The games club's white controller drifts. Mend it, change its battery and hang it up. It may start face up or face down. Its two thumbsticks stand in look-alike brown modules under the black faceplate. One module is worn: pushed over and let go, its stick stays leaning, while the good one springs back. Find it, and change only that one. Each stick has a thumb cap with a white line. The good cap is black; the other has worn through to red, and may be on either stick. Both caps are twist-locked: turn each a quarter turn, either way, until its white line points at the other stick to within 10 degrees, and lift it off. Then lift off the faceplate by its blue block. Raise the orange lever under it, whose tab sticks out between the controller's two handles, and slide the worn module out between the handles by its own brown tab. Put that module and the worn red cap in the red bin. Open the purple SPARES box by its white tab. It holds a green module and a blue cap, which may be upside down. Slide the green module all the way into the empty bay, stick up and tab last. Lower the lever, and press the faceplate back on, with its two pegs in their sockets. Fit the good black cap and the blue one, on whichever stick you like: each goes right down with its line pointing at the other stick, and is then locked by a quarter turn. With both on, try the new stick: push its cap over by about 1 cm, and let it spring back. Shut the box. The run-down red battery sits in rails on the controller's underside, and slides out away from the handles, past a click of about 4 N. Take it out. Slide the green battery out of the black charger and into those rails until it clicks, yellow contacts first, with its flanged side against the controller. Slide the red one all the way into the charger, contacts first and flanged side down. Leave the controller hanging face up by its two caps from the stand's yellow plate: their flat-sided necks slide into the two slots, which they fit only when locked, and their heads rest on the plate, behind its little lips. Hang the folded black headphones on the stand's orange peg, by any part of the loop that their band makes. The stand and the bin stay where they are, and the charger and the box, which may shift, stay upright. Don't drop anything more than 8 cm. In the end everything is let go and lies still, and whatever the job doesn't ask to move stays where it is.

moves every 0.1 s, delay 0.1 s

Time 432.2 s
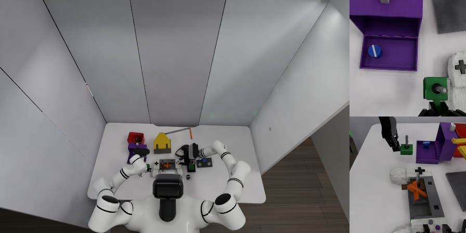C556 R515816371434575503504500600024e584733322 L460816352501598520600500493009e420751307

L547490466499498500492
L553491471500498499492
L558493474500498499492e545498511
L558495477499498499492e541486525
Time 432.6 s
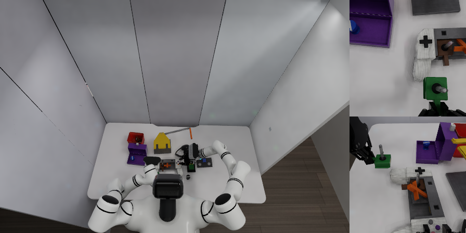C556 R515816371434575503504500600024e584733322 L478812338500598519600500499009e435754308

L552499492499500499492
L544504504500500500492
L531511525e519475527
L522516541
